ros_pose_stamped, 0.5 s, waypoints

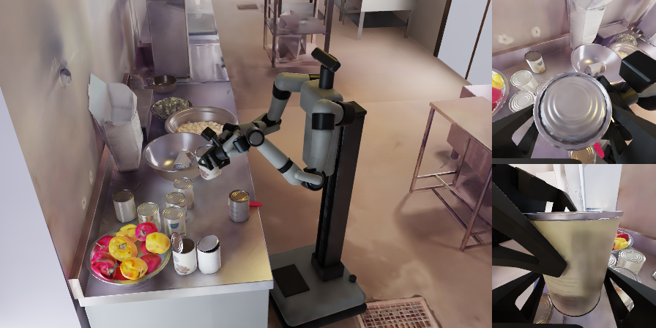R 512 41 251, 54 84 -10, 82 -55 -15, 86. L 522 44 302, 44 -71 -55, -79 -60 14, 86. Camera 895 1488 1280, -29 -77 -56, -94 35 0
right_pose: {position: {x: 0.5122, y: 0.0410, z: 0.2514}, orientation: {x: -0.677, y: -0.305, z: -0.561, w: 0.364}}
right_gripper: {position: 0.0858}
left_pose: {position: {x: 0.5224, y: 0.0441, z: 0.3022}, orientation: {x: 0.802, y: -0.361, z: 0.395, w: 0.265}}
left_gripper: {position: 0.0861}

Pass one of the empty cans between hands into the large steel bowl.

right_pose: {position: {x: 0.5132, y: 0.0388, z: 0.2513}, orientation: {x: -0.679, y: -0.305, z: -0.562, w: 0.361}}
right_gripper: {position: 0.0793}
left_pose: {position: {x: 0.4967, y: 0.0815, z: 0.3074}, orientation: {x: 0.802, y: -0.359, z: 0.396, w: 0.266}}
left_gripper: {position: 0.0872}
